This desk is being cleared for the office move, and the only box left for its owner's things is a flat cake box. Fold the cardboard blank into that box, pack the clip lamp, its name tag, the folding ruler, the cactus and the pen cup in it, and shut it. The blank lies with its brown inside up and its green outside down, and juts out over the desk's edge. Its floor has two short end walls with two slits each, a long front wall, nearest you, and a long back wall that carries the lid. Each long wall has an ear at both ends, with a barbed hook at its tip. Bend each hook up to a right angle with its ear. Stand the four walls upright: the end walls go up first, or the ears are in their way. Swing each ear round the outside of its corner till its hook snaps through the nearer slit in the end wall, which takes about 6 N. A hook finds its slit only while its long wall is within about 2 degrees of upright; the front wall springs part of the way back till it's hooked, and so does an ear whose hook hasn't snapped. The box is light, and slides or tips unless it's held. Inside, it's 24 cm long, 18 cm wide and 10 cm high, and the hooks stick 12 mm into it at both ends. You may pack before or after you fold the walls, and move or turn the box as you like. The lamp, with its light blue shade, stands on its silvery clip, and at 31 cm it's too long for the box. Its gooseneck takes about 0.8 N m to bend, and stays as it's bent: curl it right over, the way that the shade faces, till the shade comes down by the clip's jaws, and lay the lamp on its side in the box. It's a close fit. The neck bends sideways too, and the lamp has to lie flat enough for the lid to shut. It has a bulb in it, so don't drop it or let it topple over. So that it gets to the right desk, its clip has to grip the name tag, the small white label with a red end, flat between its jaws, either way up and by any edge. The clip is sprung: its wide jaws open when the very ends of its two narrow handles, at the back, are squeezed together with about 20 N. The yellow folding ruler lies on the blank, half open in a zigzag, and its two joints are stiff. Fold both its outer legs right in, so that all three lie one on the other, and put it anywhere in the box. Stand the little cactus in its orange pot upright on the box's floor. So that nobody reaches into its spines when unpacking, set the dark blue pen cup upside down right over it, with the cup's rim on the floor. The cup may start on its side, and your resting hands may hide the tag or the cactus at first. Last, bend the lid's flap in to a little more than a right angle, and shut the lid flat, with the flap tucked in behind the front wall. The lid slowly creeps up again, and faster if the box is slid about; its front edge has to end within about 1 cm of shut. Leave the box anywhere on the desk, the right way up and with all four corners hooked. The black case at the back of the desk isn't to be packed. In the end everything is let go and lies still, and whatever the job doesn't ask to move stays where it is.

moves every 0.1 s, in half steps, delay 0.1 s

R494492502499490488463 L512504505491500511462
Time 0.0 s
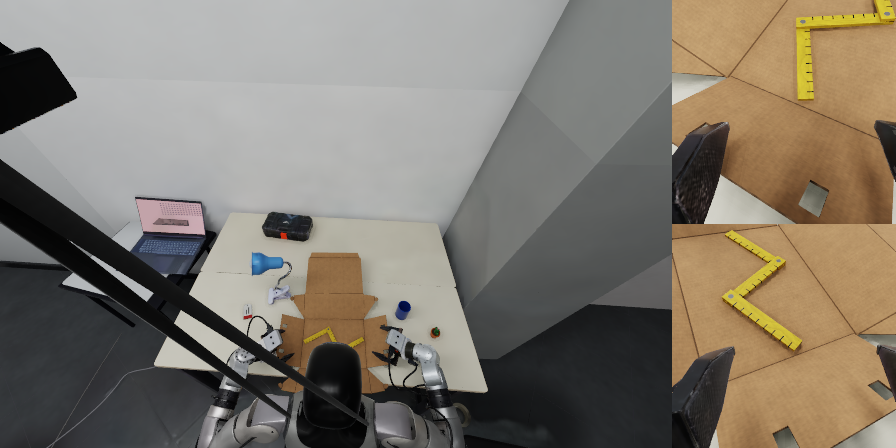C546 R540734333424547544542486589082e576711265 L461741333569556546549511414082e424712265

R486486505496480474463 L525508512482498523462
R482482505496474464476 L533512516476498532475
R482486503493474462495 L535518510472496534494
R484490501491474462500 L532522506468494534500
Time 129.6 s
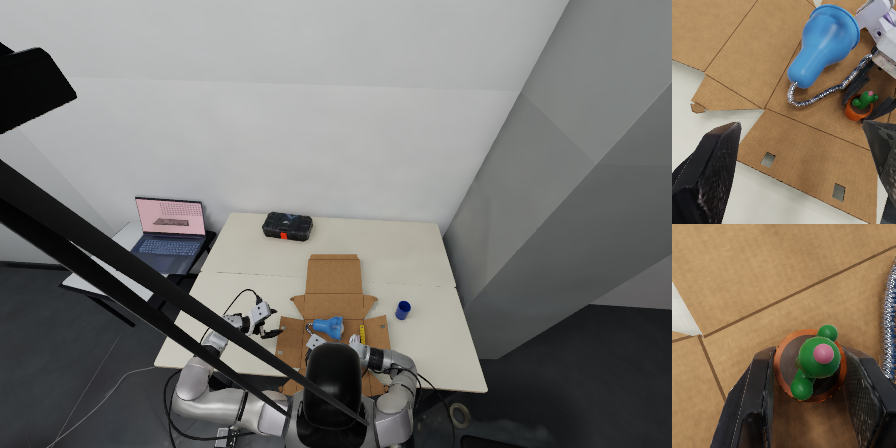C546 R481754329437571533545499589034e553712306 L455715341573559535543501410069e420669281

R500502498500498500520
R496494506502502502513
R495486512504504504500
R497490512
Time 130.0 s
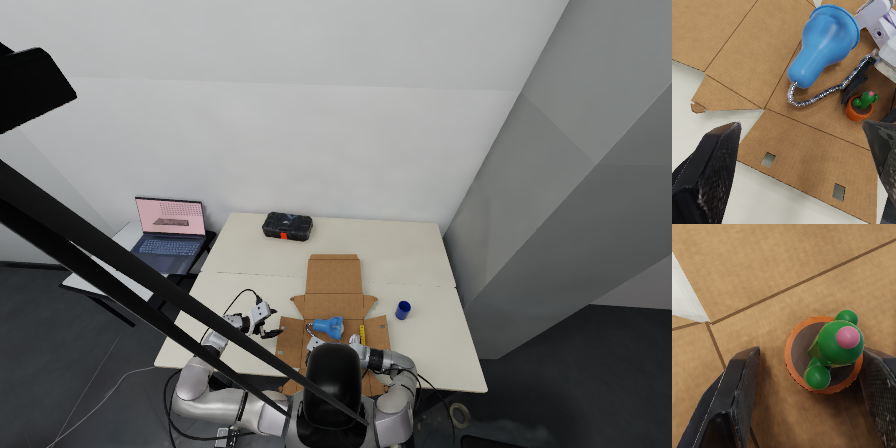C546 R482755327438572530544500590053e553713305 L455715341573559535543501410069e420669281

R499490510
R498494506
R498496504
hold
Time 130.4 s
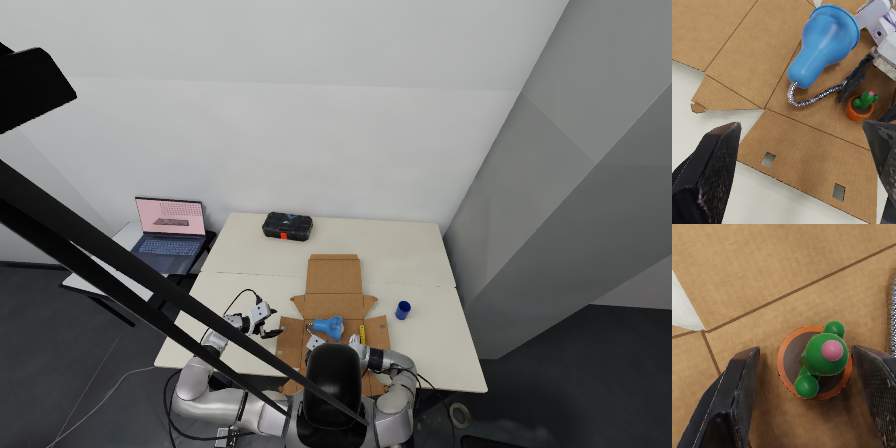C546 R481754328438571532545499589053e553712306 L455715341573559535543501410069e420669281

R510478495
R521460491
R527440484
R529434486
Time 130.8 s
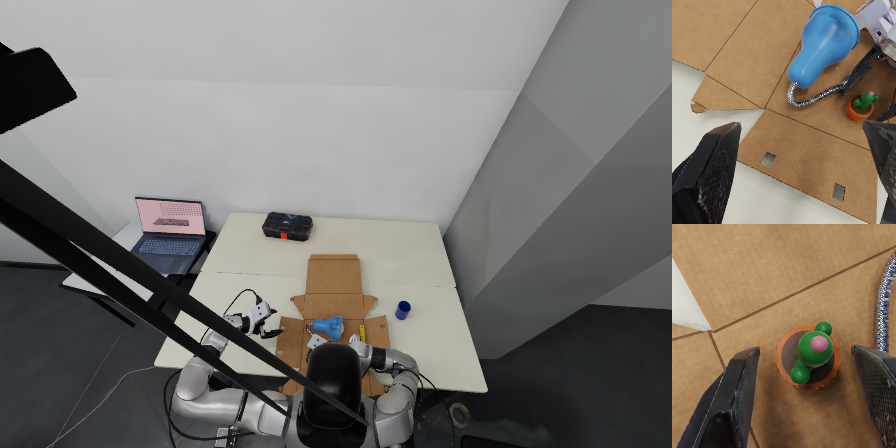C546 R484748328438571533545498589053e556710306 L455715341573559535543501410069e420669281

R528422498
R527416512
R532408528
R539406535
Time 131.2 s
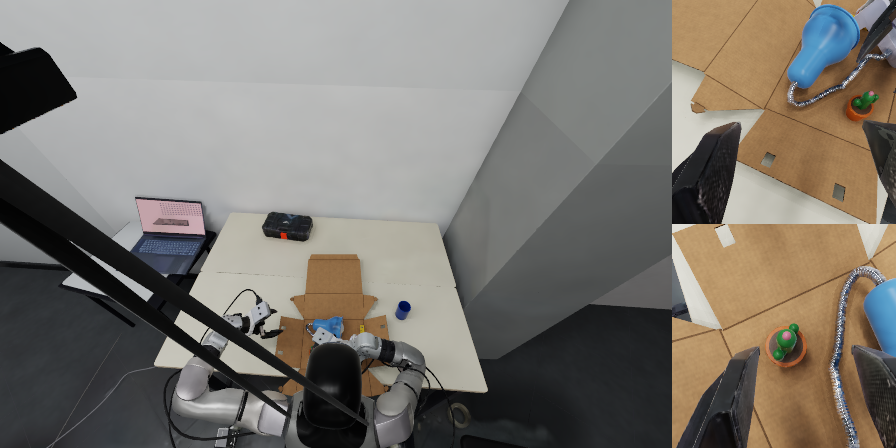C546 R489733330437570533544497590053e560702308 L455715341573559535543501410069e420669281

R554430534496506502500
R566456530496512506500
R562474524498514506500
R562484524502514506500
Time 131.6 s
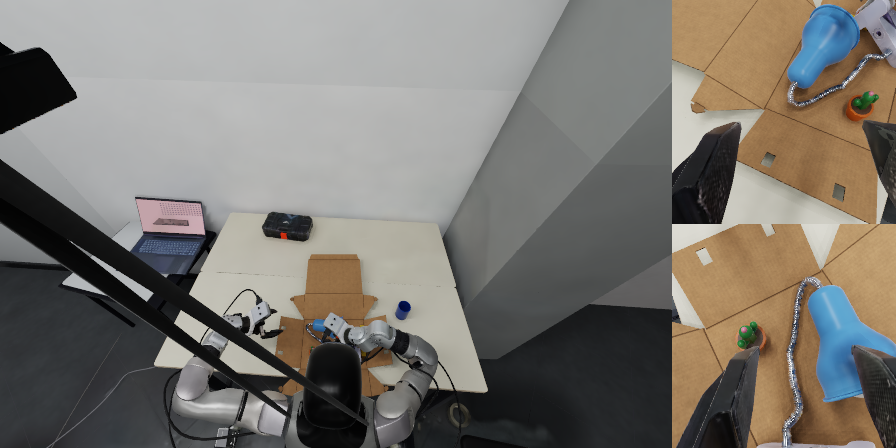C546 R499724335438570536550499587053e567694306 L455715341573559535543501410069e420669281

R568490527504516506500
R580496531506520506500
R554492524506514504500
R552492525506514506500
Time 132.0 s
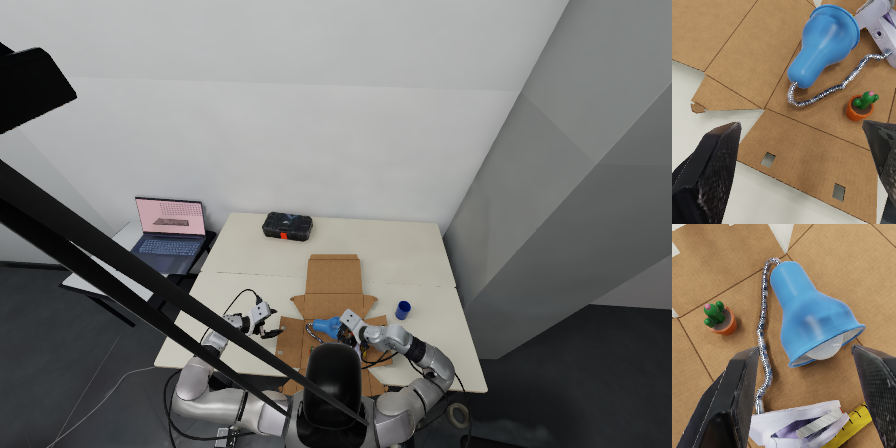C546 R510724338441568543557499582053e574692299 L455715341573559535543501410069e420669281

R562494526506514506500
R584498532506520504500
R554492526508512503500
R556492526508514503500
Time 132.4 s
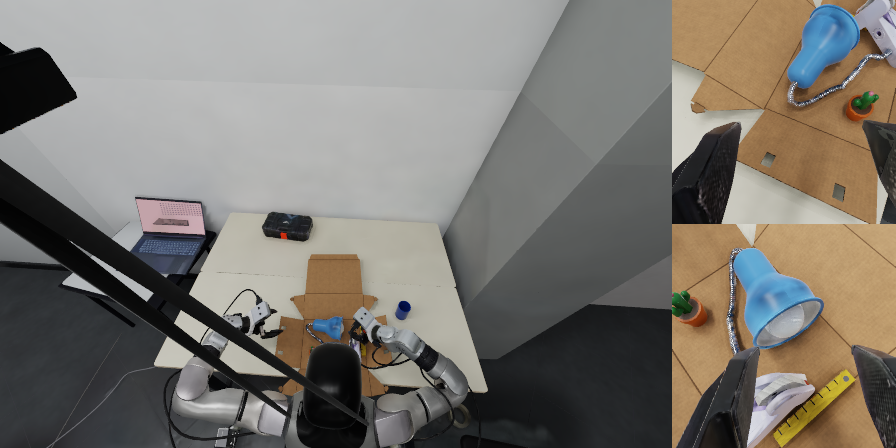C546 R521724342443565550565499576053e580690289 L455715341573559535543501410069e420669281

R568494527506516506500
R588496532506520504500
R564492528508514503500
R564494526508514503500
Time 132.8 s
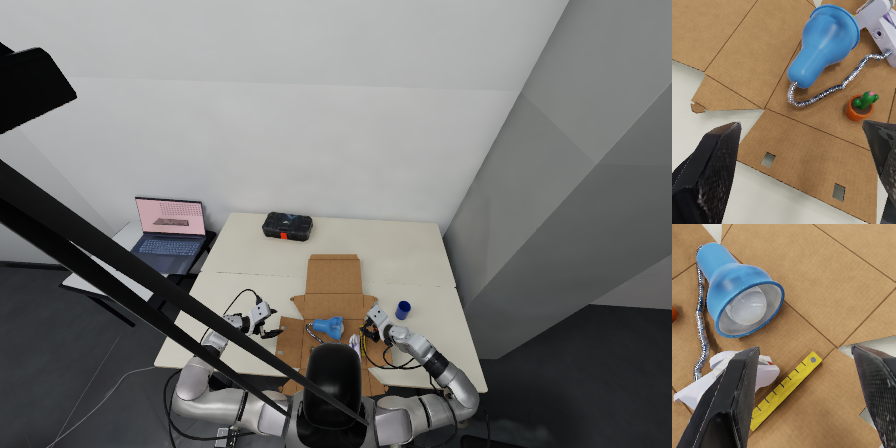C546 R531724345446563555571499570053e582687283 L455715341573559535543501410069e420669281

R572498525506516504500
R590502528508520503500
R566496524508514501500
R568500521508516501521
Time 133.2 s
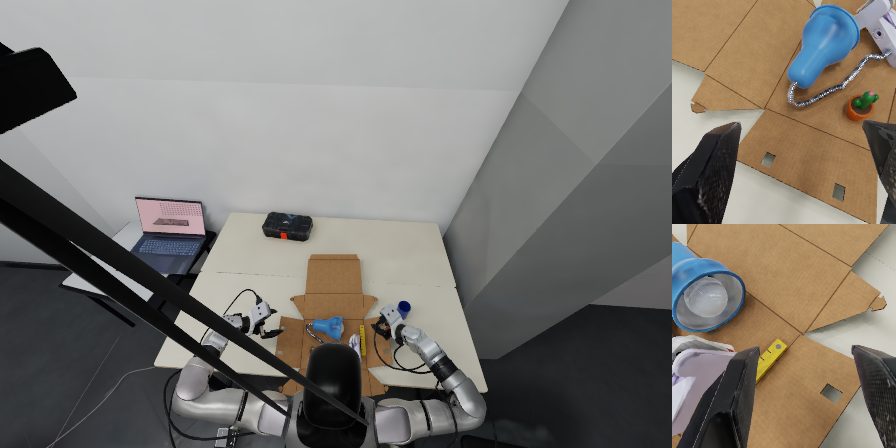C546 R542725348449560562577500564053e583685278 L455715341573559535543501410069e420669281

R573504519508518501521
R592512520506524502512
R592510520508524501500
R593512518510524503500
